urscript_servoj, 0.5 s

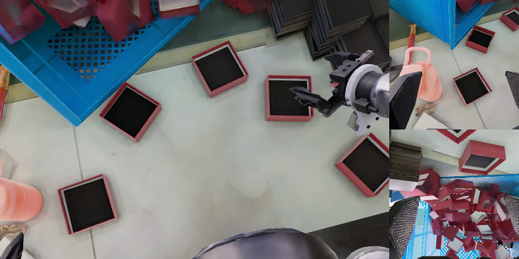R joints -95 -104 99 -19 -83 -27 -8, 304 -214 162, 61 32 -73, -46 89 0, 82. L joints 35 63 101 -37 -58 85 -63, 163 281 265, 76 -30 -58, -36 -93 1, 82. Camera 111 34 714, 26 -6 -96, -23 -97 0
servoj([-1.6586, -1.8097, 1.7215, -0.3281, -1.4554, -0.4646, -0.1374]) # right
rq_move(2) # right
servoj([0.6124, 1.1060, 1.7582, -0.6459, -1.0109, 1.4818, -1.1007]) # left
rq_move(0) # left

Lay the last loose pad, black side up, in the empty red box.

servoj([-1.6606, -1.8863, 1.7196, -0.2488, -1.5307, -0.5060, -0.2816]) # right
rq_move(0) # right
